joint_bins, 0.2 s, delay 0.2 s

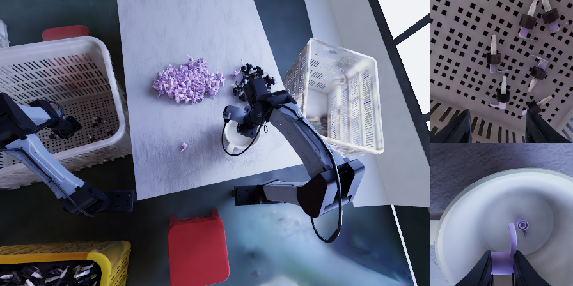R joints 16 87 67 -65 -5 -53, 260 -218 530, 5 11 -99, 94 -34 1, 18. L joints 37 152 84 -13 0 -9, 356 575 219, 14 10 -98, 71 -70 3, 44. Camera 29 -15 1157, 26 -15 -95, -4 -99 14

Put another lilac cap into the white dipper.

125 131 116 142 128 127 11 127 100 133 93 128 127 116
